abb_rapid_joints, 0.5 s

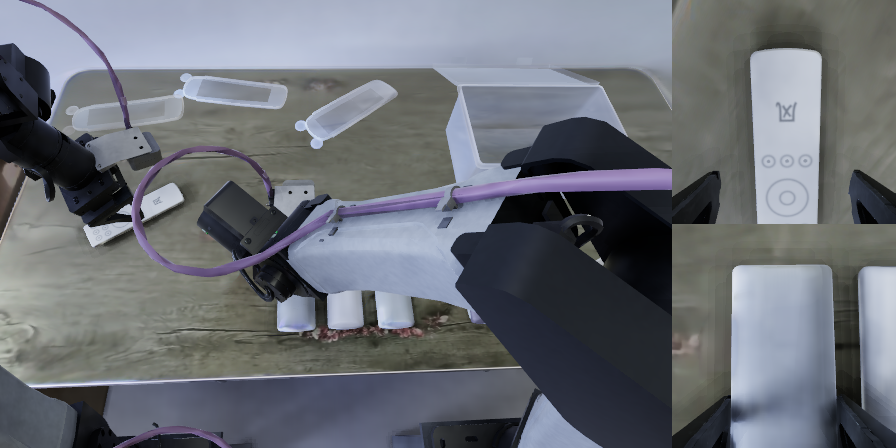R joints 53 108 57 -19 23 49, 278 34 22, 50 1 -87, 0 -100 0, 52. L joints 16 110 73 -49 15 72, 355 286 51, 12 -23 -97, -84 -54 2, 67. Camera 34 0 557, 47 -5 -88, -4 -100 3
T_ROB_R: MoveAbsJ [53.3,108.4,56.7,-19.3,23.3,49.3], vmax, fine, tool0;
T_ROB_R: g_MoveTo 51.8;
T_ROB_L: MoveAbsJ [15.8,110.3,72.7,-48.9,14.8,72.4], vmax, fine, tool0;
T_ROB_L: g_MoveTo 66.6;

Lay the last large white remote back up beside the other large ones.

T_ROB_R: MoveAbsJ [53.1,110.4,57.0,-17.9,23.6,49.1], vmax, fine, tool0;
T_ROB_R: g_MoveTo 36.7;
T_ROB_L: MoveAbsJ [14.7,114.9,70.6,-42.8,15.0,71.7], vmax, fine, tool0;
